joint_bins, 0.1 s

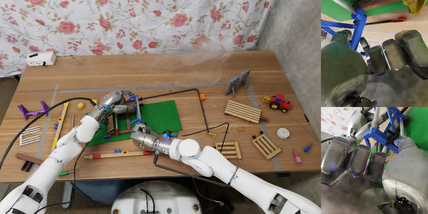R joints -46 -40 -49 -110 -152 12 -13, 506 55 61, 95 15 -26, 13 -99 -10, 12, tips -39 -155 236, -39 -173 237, -19 -147 138, 2 -149 134, 22 -157 126. L joints 36 33 37 -67 16 -21 3, 630 76 66, 13 -73 -67, 99 14 4, 21, tips -70 153 225, -69 182 225, -35 155 127, -17 158 124, 2 165 116. Camera 33 -8 896, 56 -3 -83, -6 -100 0

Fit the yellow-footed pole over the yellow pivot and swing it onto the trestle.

127 128 127 129 126 125 128 0 128 128 128 128 128 128 128 128 128 128 128 128 128 128 128 132 135 124 118 124 131 124 62 128 128 128 128 128 128 128 128 128 128 128 128 128 128 128
